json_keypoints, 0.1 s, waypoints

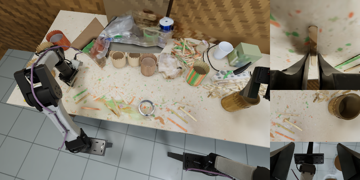R 273 -360 310, 50 -2 -87, -3 -100 1, 87. L 329 508 13, -2 -1 -100, -25 -97 1, 16. Camera 38 53 747, 39 6 -92, 15 -99 0
{"right": {"points": [213.2, -357.4, 414.1, 274.5, -306.3, 309.7, 271.3, -413.3, 310.4]}, "left": {"points": [330.3, 509.0, 132.8, 324.0, 491.0, 13.0, 333.0, 525.7, 12.7]}}

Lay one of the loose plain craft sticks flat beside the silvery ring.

{"right": {"points": [213.1, -357.4, 414.1, 274.4, -306.3, 309.8, 271.3, -413.3, 310.4]}, "left": {"points": [329.2, 509.4, 142.8, 325.9, 498.7, 22.9, 331.1, 518.0, 22.7]}}
